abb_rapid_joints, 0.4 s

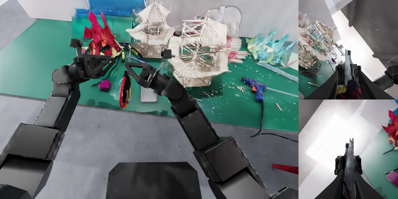R joints -11 1 26 -92 -72 18 29, 529 88 229, 46 86 21, 59 -12 -80, 18. L joints 17 -23 -13 76 119 -38 -68, 550 153 236, 20 -94 28, -60 11 79, 35. Torso joints 69. Base. Camera 217 26 550, 50 0 -87, -1 -100 0
T_ROB_R: MoveAbsJ [-10.8,0.5,26.3,-91.5,-72.3,18.0,29.4], vmax, fine, tool0;
T_ROB_R: g_MoveTo 18.2;
T_ROB_L: MoveAbsJ [17.4,-23.2,-12.9,76.1,119.4,-37.7,-68.3], vmax, fine, tool0;
T_ROB_L: g_MoveTo 35.3;
Set_torso [69.1];
Set_base [0.0,0.0,0.0];

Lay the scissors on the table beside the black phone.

T_ROB_R: MoveAbsJ [-11.9,0.5,26.3,-91.3,-72.6,18.3,29.2], vmax, fine, tool0;
T_ROB_R: g_MoveTo 0.0;
T_ROB_L: g_MoveTo 36.2;
